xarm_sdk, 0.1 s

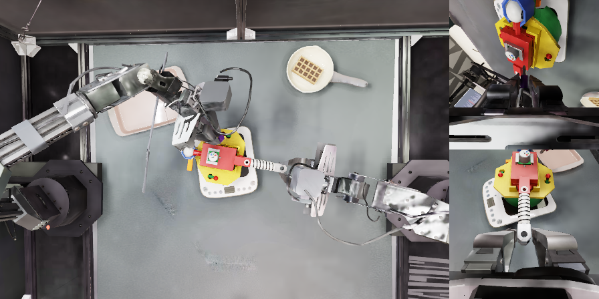R 84 -100 120, 14 71 -69, 99 -17 3, 19. L 157 46 157, -51 -57 -65, 84 -17 -52, 11. Camera 149 -1 773, -3 6 -100, 0 -100 -6
right.set_servo_cartesian([84.4, -99.8, 120.2, 177.2, -46.1, 82.4])
right.set_gripper_position(293)
left.set_servo_cartesian([157.3, 46.3, 156.7, -141.4, 34.3, 103.1])
left.set_gripper_position(166)

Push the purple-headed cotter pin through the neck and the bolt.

right.set_servo_cartesian([84.5, -99.7, 120.2, 177.3, -46.2, 82.3])
right.set_gripper_position(0)
left.set_servo_cartesian([141.4, 23.7, 185.4, -146.9, 44.6, 92.6])
left.set_gripper_position(0)
